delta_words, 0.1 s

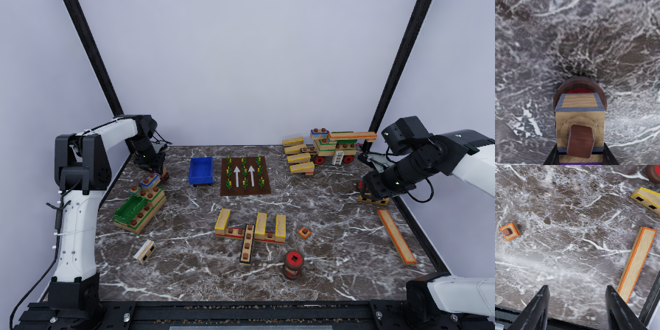R 331 461 421, -11 91 40, 96 0 27, 43. L -372 604 673, 2 99 14, 99 0 -15, 31. Camera 660, -1 65 76, 100 1 0

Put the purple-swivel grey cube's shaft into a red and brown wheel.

R up 3 near 1 tipaway 1 open 1 L down 1 away 2 tipaway 0 close 31
